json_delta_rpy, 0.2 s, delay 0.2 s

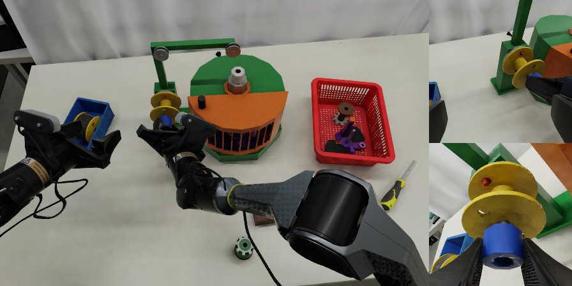R 395 129 113, 86 38 -34, 1 -69 -73, 30. L 329 246 200, 81 -40 -42, -36 -92 16, 87. Camera -6 8 716, 51 1 -86, -1 -100 -2

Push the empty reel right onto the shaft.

{"right": {"position": {"x": -2.0, "y": 0.1, "z": -0.2}, "grip": 0.19}, "left": {"grip": 0.88}}
